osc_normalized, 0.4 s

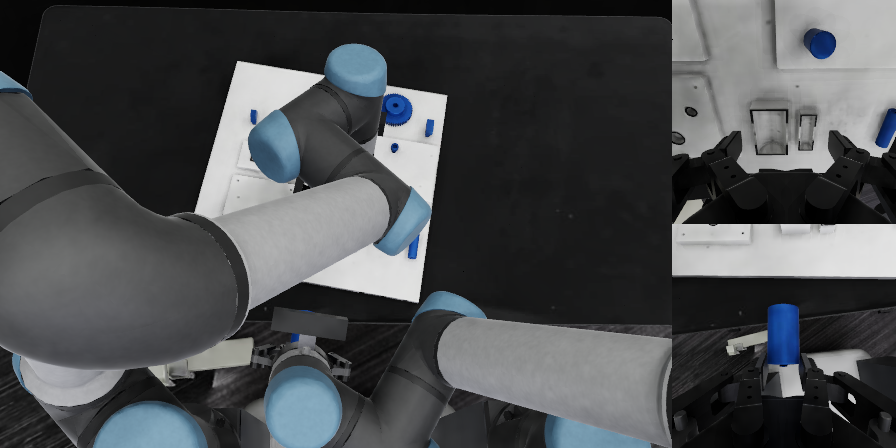R 138 89 60, 35 4 -94, -15 -98 -10, 31. L 356 26 51, -27 6 -96, -21 -98 0, 85. Camera -11 56 971, 36 -2 -93, -3 -100 1

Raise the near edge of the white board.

[0.000, 0.000, 0.000, 0.000, 0.000, 0.000, 1.00, -0.015, 0.009, -0.071, 0.000, 0.000, 0.000, -1.00]
